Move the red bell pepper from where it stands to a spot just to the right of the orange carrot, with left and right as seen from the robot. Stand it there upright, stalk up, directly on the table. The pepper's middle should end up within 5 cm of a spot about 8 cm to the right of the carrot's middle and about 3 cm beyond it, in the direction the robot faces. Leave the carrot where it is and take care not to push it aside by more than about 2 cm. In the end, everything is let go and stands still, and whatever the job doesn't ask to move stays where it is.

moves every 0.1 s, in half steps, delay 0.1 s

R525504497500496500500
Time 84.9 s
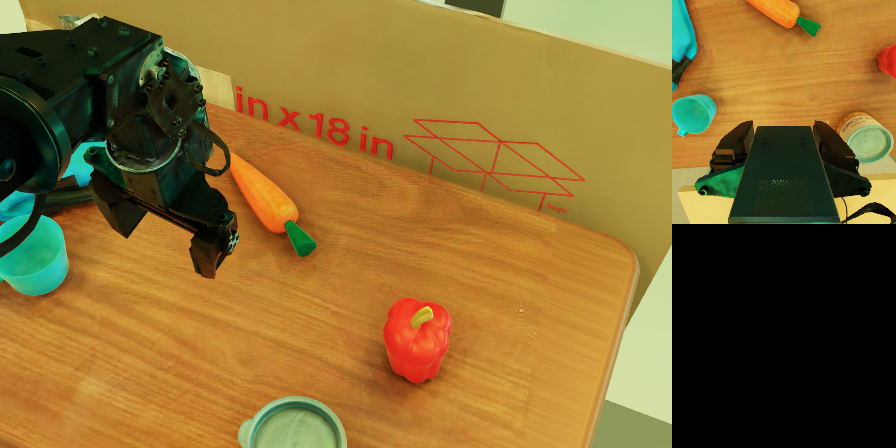C556 R474617325500600505413498548056

R545508497498492500500
R565512492498494500500
R573514494498496500500
R569514492498500502500
R569514492498498502500
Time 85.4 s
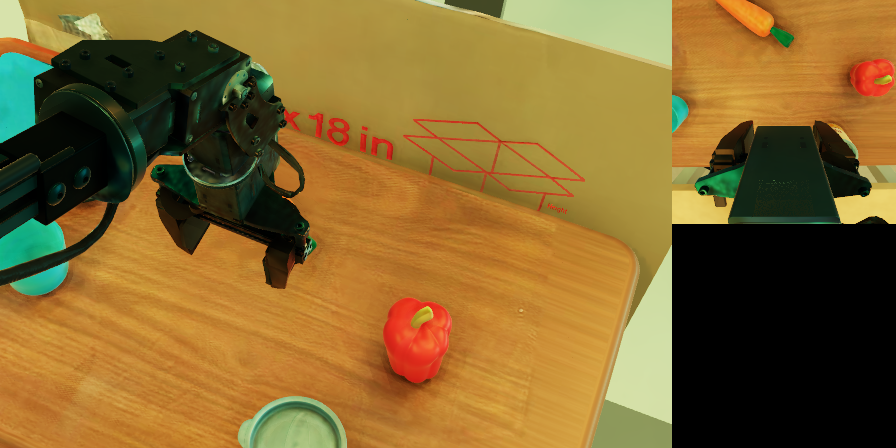C556 R488618323501600504409499541056

R573516492498496502500
R569516492498496502500
R567520492498498502500
R563522493498498500500
R555522492498498502500
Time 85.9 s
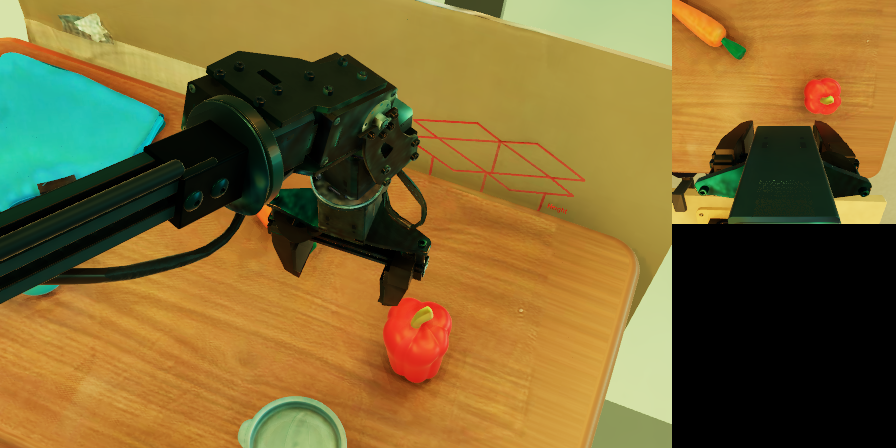C556 R504621320501600502406500535056

R543518497
R530522498498498500500
R518526500
R514526502498496500500
R514522502
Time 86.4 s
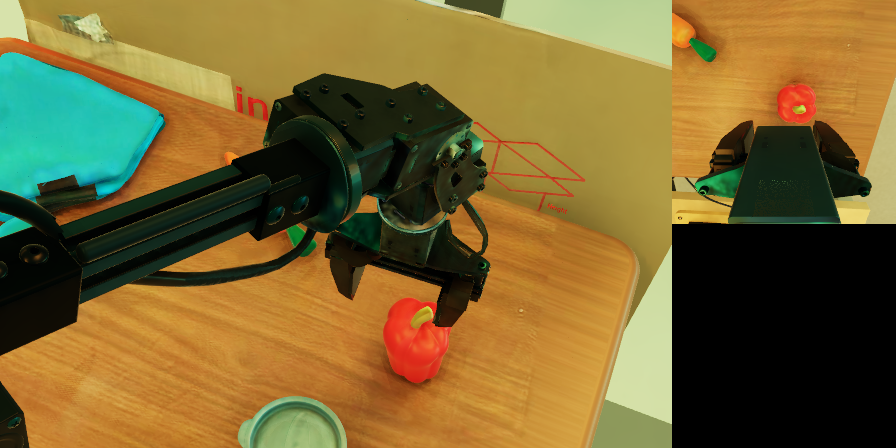C556 R510625319499600500405499532056

R516520502500496498500
R514514504
R509516505500496498500
R507518505500494498500
R505520505500494498500
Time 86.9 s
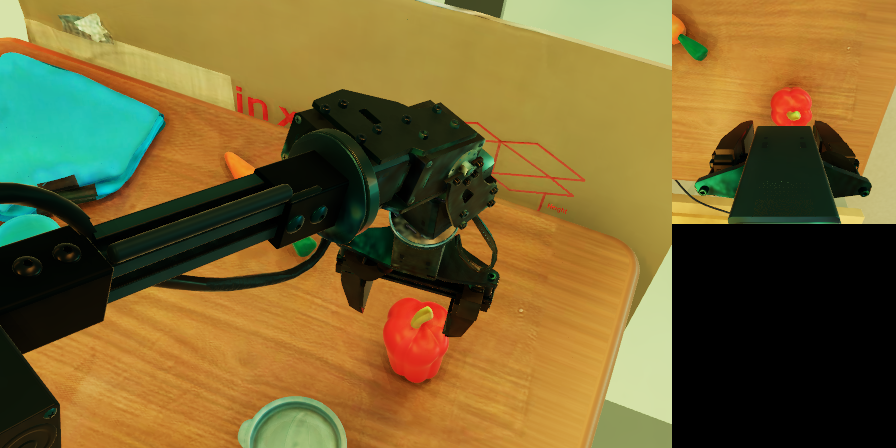C556 R512628319499600500404499529056

R504514504
R504510502
R504508504
R504508502
R504508504
R504508502
R502506502
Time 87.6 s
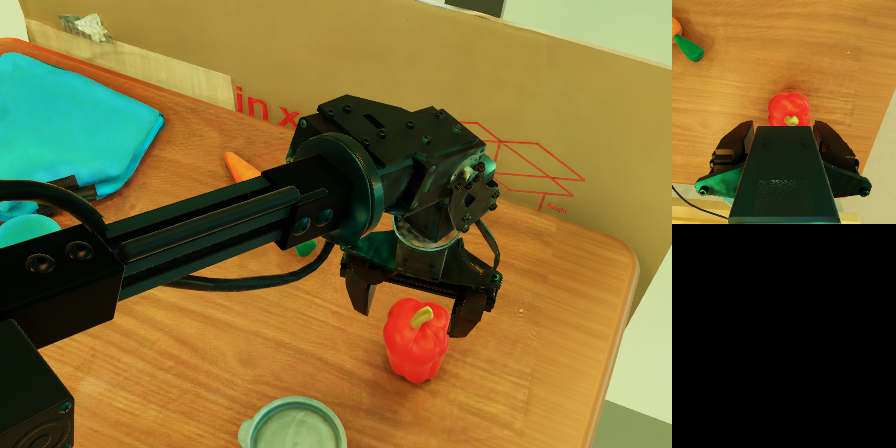C556 R512629319500600500404500528056

hold
hold
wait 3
R500506500
R504512498
R504514498
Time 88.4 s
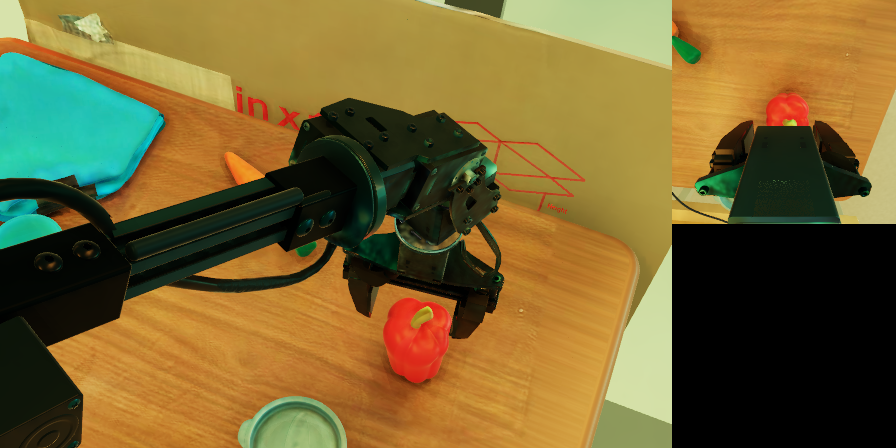C556 R513630320500600500404500528056

R504514498
R506512499
R504514496
R502516496
R500516496
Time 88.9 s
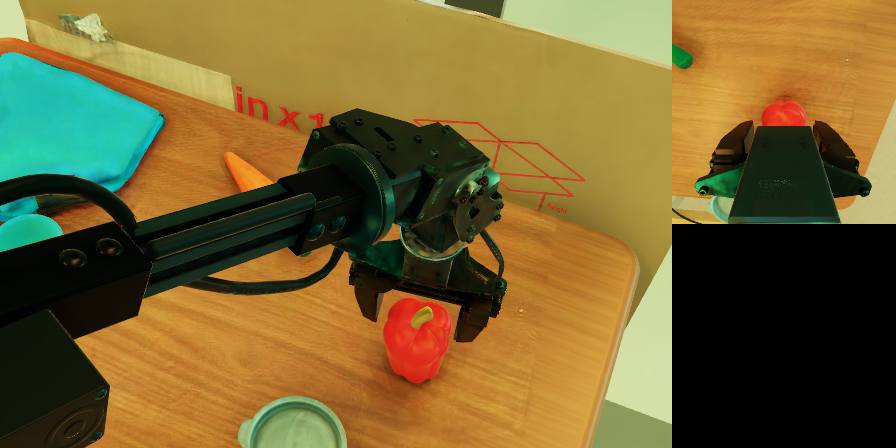C556 R514633320501600501404501527056

R498516496
R498516496
R500516496
R498518496
R498514496
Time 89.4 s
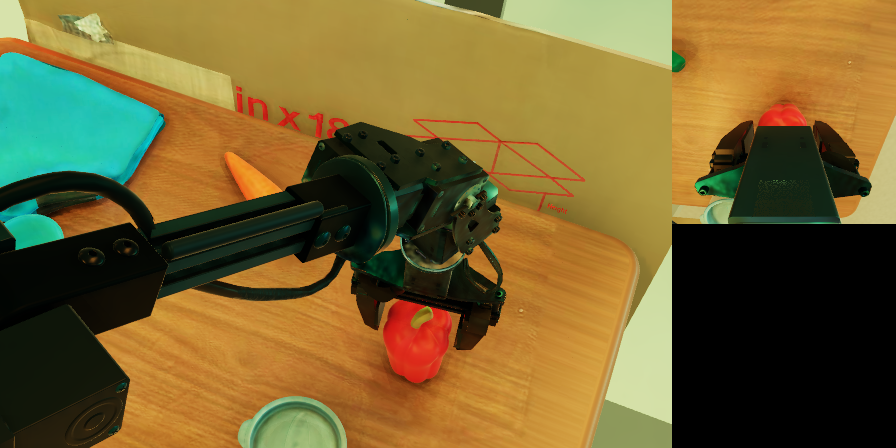C556 R514637320501600501404501527056

R498510496
R500508496
R498506496
R498504496
R498502496500502500472
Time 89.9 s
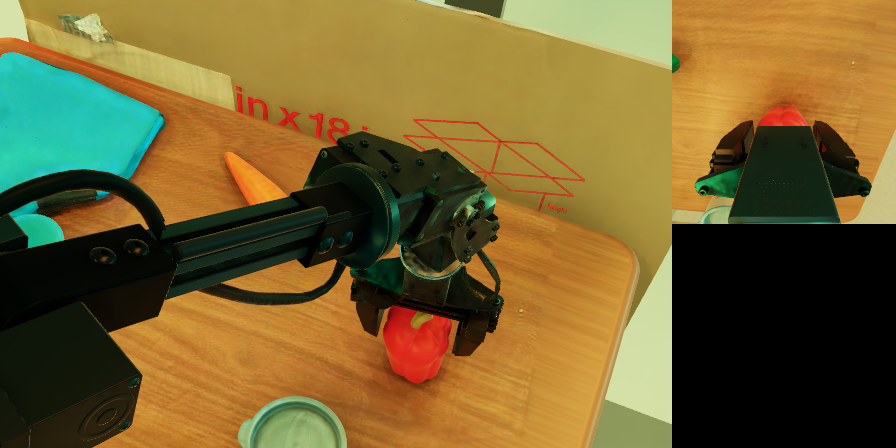C556 R514638320501600501404501527056

R498502496500502500472
R498502496498502502485
R498500496500502502487
R500500496500502500488
R500500498500502500488
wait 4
R500482500
R500464502500498500490
R493450527500494500490
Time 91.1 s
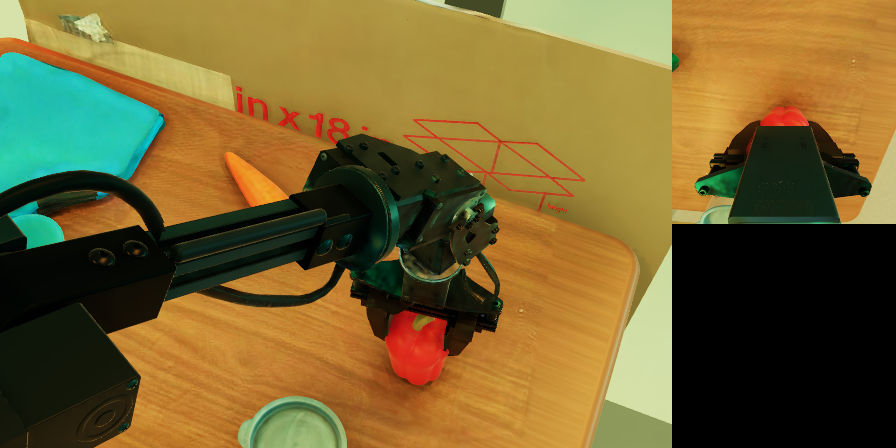C556 R513637319500600499404500527041

R490440553500492498490
R489454573502490496490
R480474586502488498490
R474486584502490500490
R475500580500490500490
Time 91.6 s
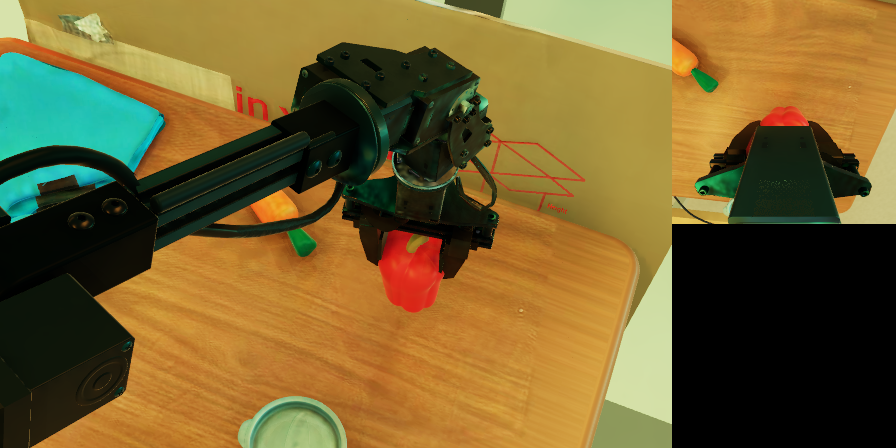C556 R512628332501600500403500523041

R474506582500490500490
R475508578500490500490
R480506550500492500490
R483514538500494500490
R488518535500494500490
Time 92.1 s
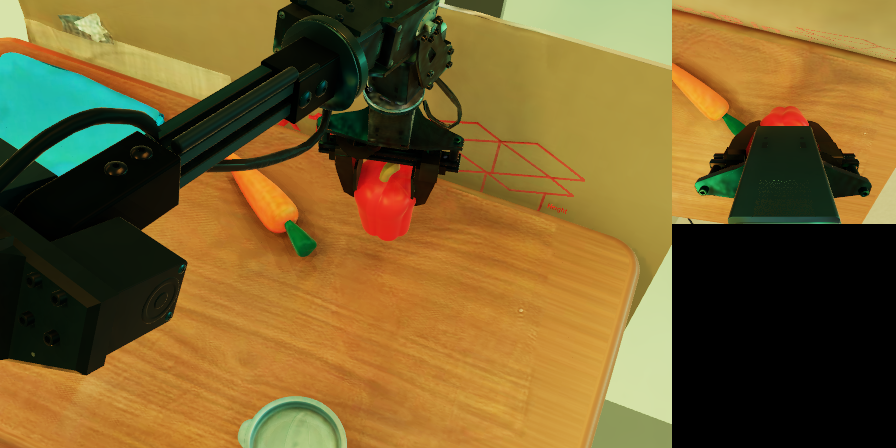C556 R509630346501600501402500519041

R488522535500492500490
R486518531500494500490
R489514523500494498490
R492512515
R493512511502496498490
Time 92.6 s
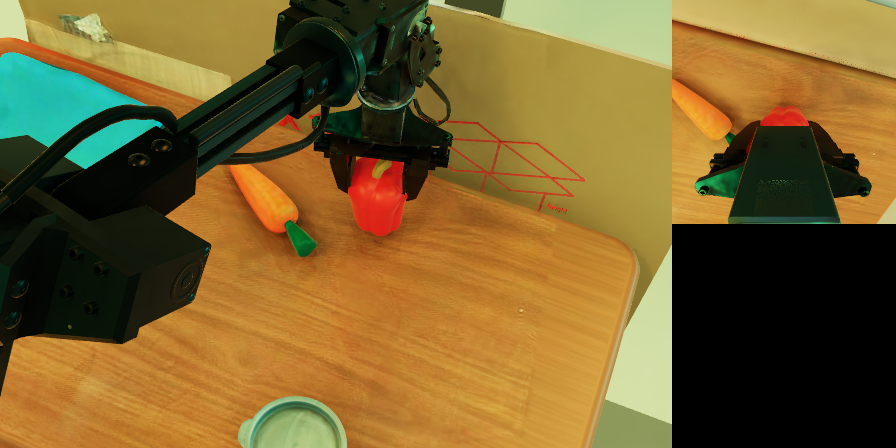C556 R508636349500600498401500516041

R495512511502494498490
R495508511
R493510511
R493510511
R493504511
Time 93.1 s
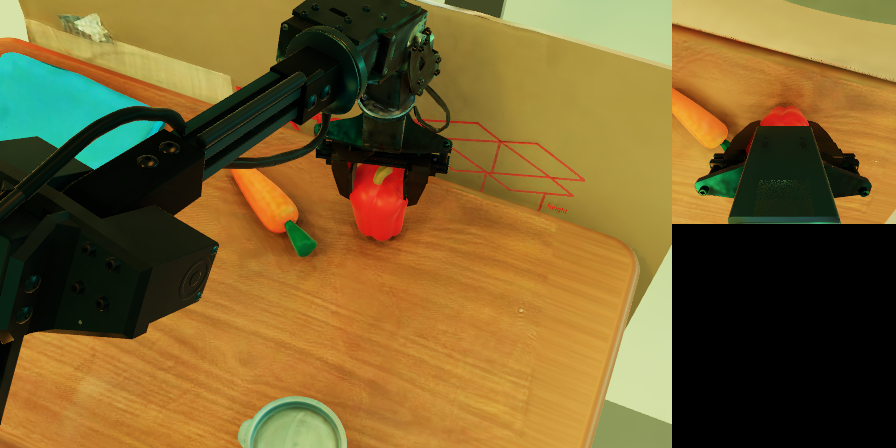C556 R508638350500600500401501516041

R493502509
R493500509
R493500509
R493500509
R493500509
R493500507
R493500507
R495500505
R496500504
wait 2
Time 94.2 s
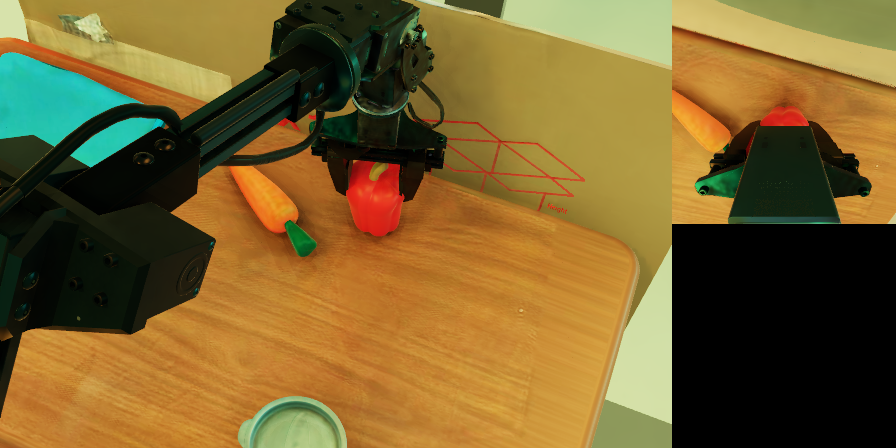C556 R507638351501600500401501514041

hold
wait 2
R502500500502502500516
R502500500500500500516
R502498498500500500511
hold
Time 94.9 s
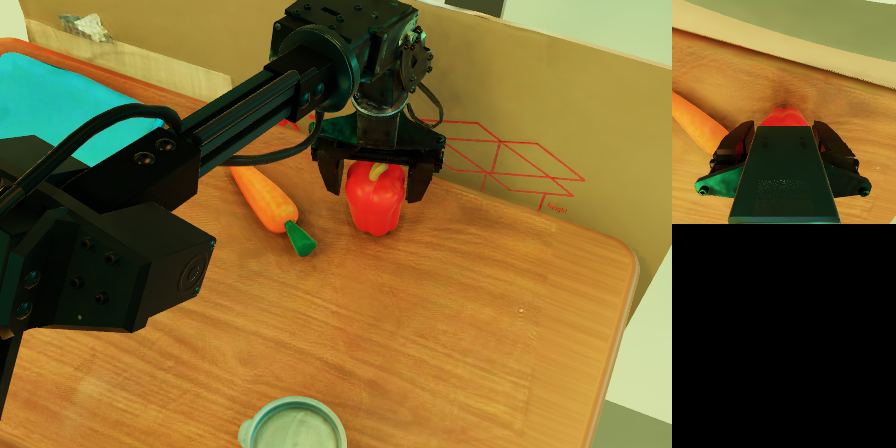C556 R507639352501600500401501514056

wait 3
R500478500
R500458500
R500426498
R502402504
R503432506
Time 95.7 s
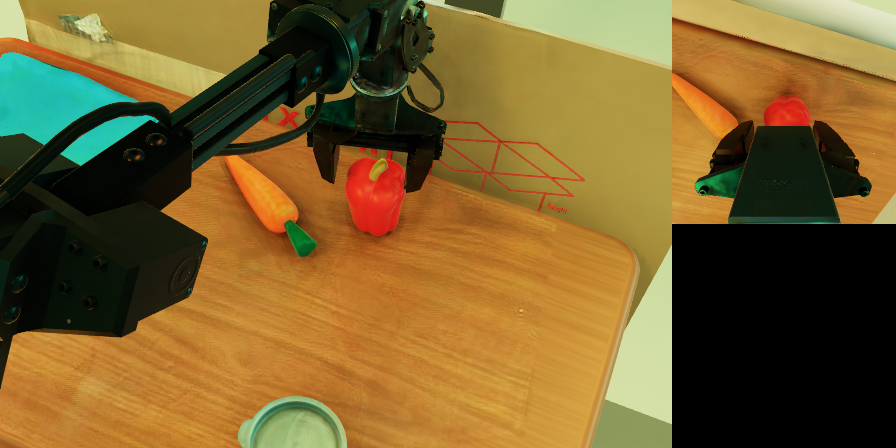C556 R507628351500600498401500514056

R504472504
R500496498
hold
hold
hold
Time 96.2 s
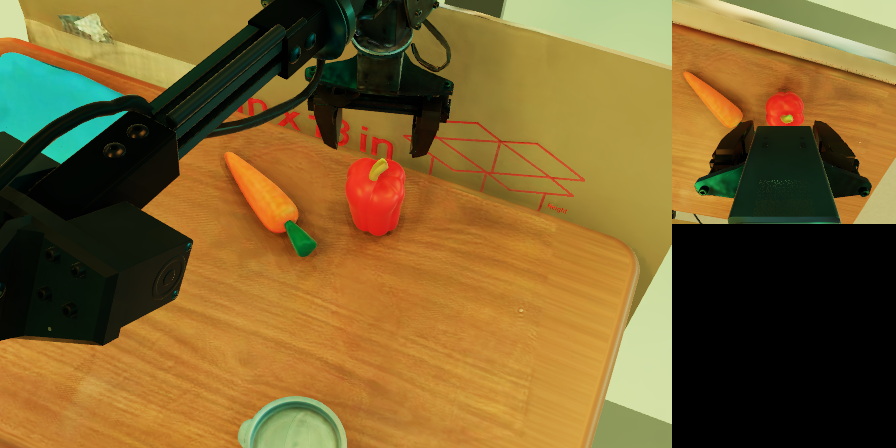C556 R507624351501600500401501514056

hold
hold
hold
hold
hold
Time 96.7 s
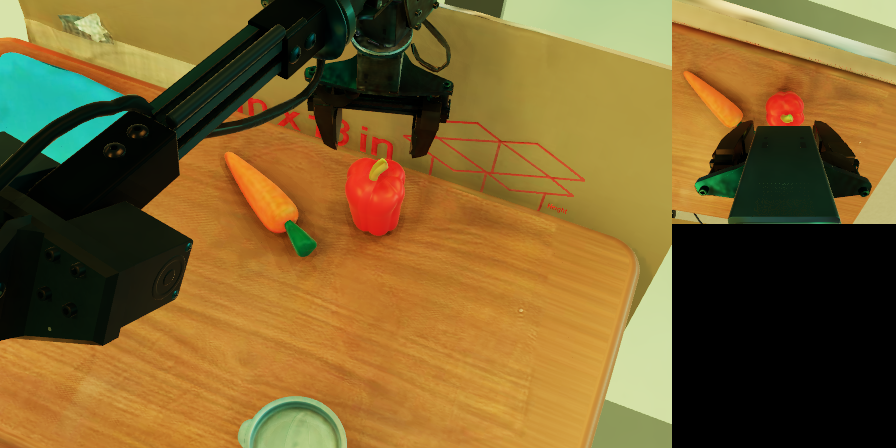C556 R507624351501600500401501514056

hold
hold
hold
hold
hold
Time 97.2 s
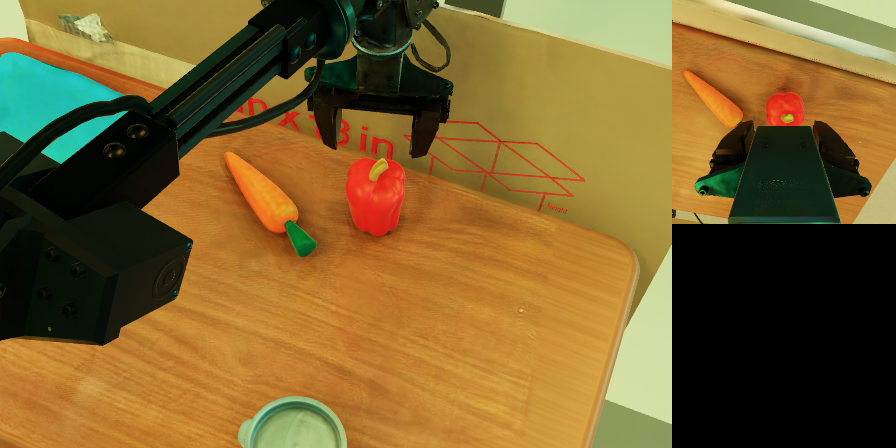C556 R507624351501600500401501514056

done
